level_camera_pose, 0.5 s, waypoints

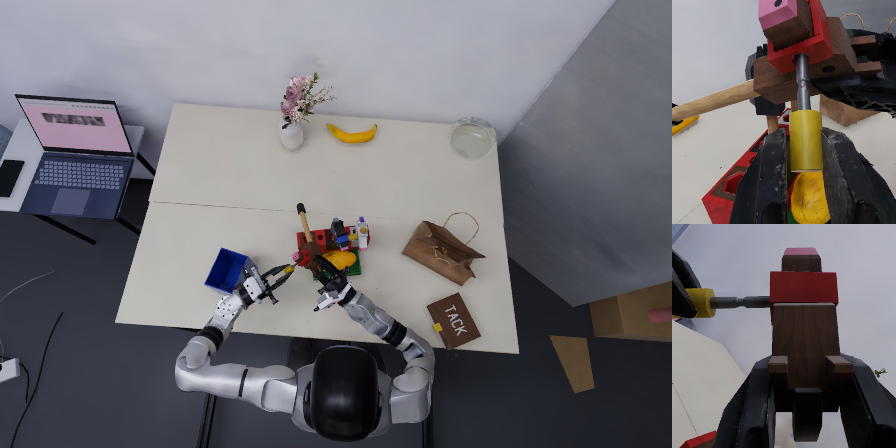R -46 901 239, -69 -34 64, 65 -69 32, 26. L -114 914 220, 83 -6 55, 55 14 -82, 14. Camera 1124, 1 93 35, 100 -1 0
R489725310431466564565431532026 L472729305583494555555514418014

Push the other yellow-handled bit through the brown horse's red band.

R489725310432466564565431532000 L474726306583495555555514418000
